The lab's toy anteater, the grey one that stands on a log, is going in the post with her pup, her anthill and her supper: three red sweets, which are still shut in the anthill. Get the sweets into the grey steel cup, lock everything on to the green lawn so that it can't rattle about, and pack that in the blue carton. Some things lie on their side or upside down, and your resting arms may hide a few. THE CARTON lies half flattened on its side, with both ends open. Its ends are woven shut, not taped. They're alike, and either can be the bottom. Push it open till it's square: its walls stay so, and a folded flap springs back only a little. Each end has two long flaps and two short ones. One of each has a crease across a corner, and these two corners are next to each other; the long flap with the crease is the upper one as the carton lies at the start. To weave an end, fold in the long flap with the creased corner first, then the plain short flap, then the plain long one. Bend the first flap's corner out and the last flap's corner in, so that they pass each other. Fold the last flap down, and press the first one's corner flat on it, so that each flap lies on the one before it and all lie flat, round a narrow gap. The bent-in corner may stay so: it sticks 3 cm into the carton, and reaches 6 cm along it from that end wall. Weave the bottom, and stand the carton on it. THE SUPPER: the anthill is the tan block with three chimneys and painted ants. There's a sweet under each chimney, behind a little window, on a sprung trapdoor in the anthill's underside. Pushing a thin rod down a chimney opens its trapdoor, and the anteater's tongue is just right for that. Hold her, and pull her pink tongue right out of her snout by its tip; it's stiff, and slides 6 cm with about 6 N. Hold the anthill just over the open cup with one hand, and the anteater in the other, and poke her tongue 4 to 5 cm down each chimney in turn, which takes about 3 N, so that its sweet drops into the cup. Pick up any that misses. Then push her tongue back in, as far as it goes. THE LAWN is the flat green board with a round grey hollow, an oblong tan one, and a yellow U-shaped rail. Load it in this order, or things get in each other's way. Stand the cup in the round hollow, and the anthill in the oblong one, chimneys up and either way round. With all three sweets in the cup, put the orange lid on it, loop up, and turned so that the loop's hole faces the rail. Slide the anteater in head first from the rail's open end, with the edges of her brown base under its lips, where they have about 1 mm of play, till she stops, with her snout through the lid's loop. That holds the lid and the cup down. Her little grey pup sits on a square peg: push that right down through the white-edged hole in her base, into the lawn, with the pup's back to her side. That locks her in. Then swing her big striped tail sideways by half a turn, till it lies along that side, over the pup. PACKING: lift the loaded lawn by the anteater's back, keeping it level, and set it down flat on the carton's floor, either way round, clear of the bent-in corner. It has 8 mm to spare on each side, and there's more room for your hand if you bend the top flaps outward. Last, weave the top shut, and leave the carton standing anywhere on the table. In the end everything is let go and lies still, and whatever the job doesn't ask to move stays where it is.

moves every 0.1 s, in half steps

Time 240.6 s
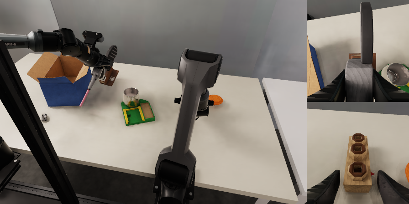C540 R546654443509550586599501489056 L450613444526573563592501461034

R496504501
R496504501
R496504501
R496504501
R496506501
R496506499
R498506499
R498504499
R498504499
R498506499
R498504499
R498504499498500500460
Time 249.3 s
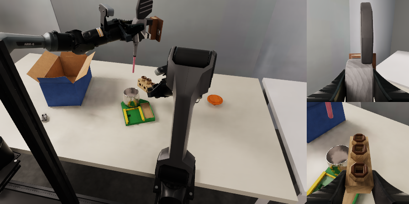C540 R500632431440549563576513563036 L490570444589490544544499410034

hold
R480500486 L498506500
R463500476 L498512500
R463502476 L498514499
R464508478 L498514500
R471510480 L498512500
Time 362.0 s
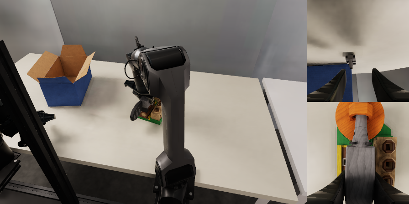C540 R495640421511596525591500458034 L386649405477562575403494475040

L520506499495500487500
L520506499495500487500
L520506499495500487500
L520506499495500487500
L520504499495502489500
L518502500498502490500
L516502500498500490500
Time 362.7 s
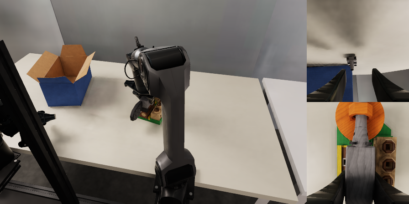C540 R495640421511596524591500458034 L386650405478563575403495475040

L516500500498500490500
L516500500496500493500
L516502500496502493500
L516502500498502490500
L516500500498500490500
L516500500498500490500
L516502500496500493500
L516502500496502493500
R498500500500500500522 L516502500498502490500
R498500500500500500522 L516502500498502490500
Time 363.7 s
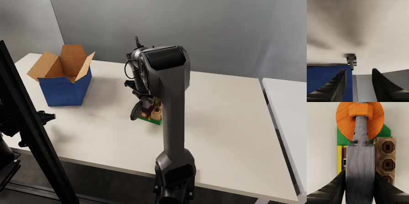C540 R495640421511596524591500458037 L386650405478563575403495475040

R500500500500500500517 L516502500496500491500
R499504496 L514502499496500493500
R499506494 L516502498496502493500
R498506492 L516500498498502492500
R498506492 L516502498496500493500
R498508492 L516502500496500493500
R498508492 L515500501496500493500
R498506492 L516500498498500490500
R498506492 L516502498498500490500
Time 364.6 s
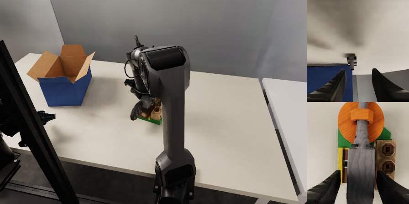C540 R495639422512596526591500458054 L386650405478563575403495475040

R498508492 L516502498498500490500
R498508492 L516500498496500493500
R498508492 L516500500496500493500
R498508492 L516502500496500493500
R498508492 L516500500498500490500
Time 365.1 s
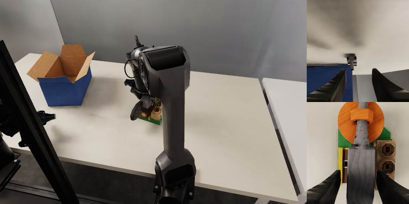C540 R495639422512596526591500458054 L386650405478563575403495475040

R498508492 L516500498498500490500
R498506492 L516502498498500490500
R498506492 L516502500498500492500
R499506494 L516500500496500493500
R496478484 L515516521496500491500
R494448477 L514530542496500491500
R492440475 L517532545495502489500
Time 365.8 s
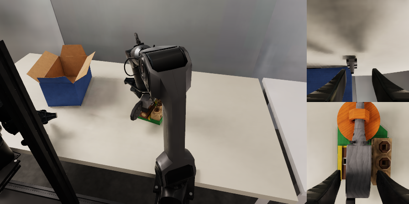C540 R495635420512596525591499458054 L386652409477563574404495474040

R511438471508498498500 L515530538496504491500
R530444464514496497500 L512528532496504491500
R545450463515494494500 L507528527496502493500
R557456462517494492500 L508518517498502492500
R565460462520494491500 L510510508498502492500
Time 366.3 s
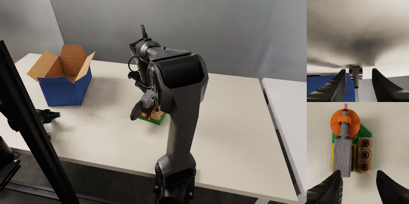C540 R503623412514593533592500460054 L386657415479564574403496476040

R567460463522494491500 L509506504498500492500
R566460466522492491500 L509504502497500495500
R566458468524492490500 L508504500497500495500
R566460466524492490500 L508504500497500495500
R564460466525492492500 L508504500497498495500
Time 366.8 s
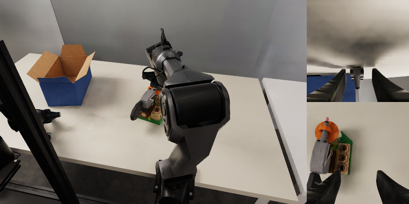C540 R517614404519586548593500464054 L386657415480564574403497476040

R564458466523492492500 L508504500497500495500
R559462470521492493500 L508504500497500495500
R537474481515492494500 L508504500497500495500
R529478485516494496500 L508504500497500495500
R526480488514494497500 L508504500497500495500
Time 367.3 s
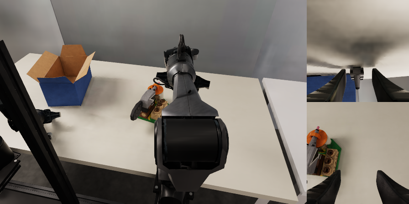C540 R528608398521579558595499467054 L386657415480564574403497476040

R526480488514496497500 L508504500497500495500
R520484491512496497500 L508504500497500495500
R517486492510496500500 L508502500
R513488495510496500500 L506500501
R512488497510496500500 L506500499
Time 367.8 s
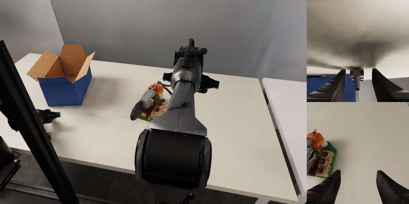C540 R533605395521576562595499470054 L386657415480565574403497476040

R510490500510498500500 L508500498
R510490500508498500500 L508500498
R510490498508498500500 L506500501
R506492501508500500500 L506500501
R501494504506500501500 L508500500
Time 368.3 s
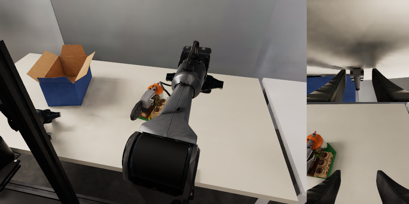C540 R535603394520574565596499471054 L386657415480565573403497476040

R501496506 L508500498
R501496506 L508500498
R501496506 L506500501
R501498506 L506500501
R501498506 L506500501
R501496506 L508500498
R501496506 L508500498
R501496506 L508500500
R501498506 L506500501
R501498506 L506500501
R501498504 L508500498
L508500498
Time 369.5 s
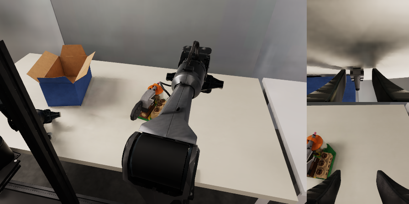C540 R535603394521573565596499471054 L386657415480565573403497476040

L506500501
L506500501499498496492
L506500501499500496492
L506500499499500496485
L506500499499500496485
L506500499499500496485
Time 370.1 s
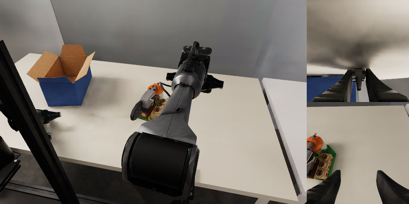C540 R535603394521572566596499471054 L386657415480565573403498476019

L504500499500500498488
L504500499500498498489
L504500499500498498493
L504500501500498498493
L504500501500500498493
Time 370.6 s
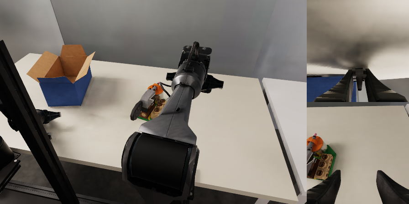C540 R535603394521572566596500471054 L386657415480565573403498476017

L504500501
L504500501
L504500499
L504500499
L504500499
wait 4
L504500501
L504500501
L504500501
L523470503495494495490
L542440504492490492490
L561438504483484490490
L566452501479480489490
L554466502481482490490
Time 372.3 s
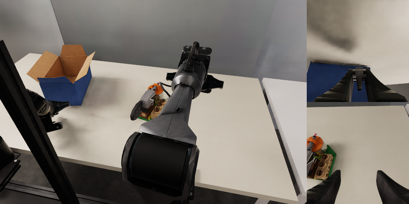C540 R535603394521572566596500471054 L399649415481574565405504468017

L556468501479482489490
L560470500476480485490
L545478498479484491490
L548482495477484489490
L555482497474482486490
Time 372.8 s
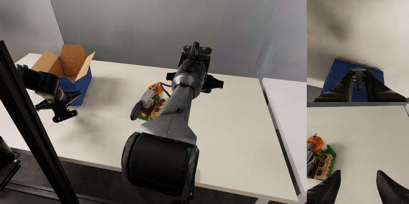C540 R535603394521572566596500471054 L412644416485584552411510456017

L543486498481486488490
L547486499478486487490
L556484501473484484490
L571482504470482478490
L577484502467480475490
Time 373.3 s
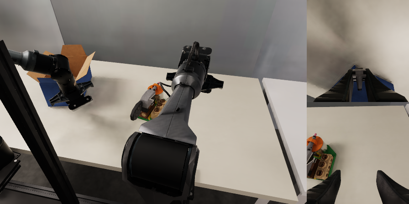C540 R535603394521572566596500471054 L424640417492592537417515446017

L576488507467480475490
L576488509465480475490
L577492511465480475490
L577494512465480473490
L577496512467480473490
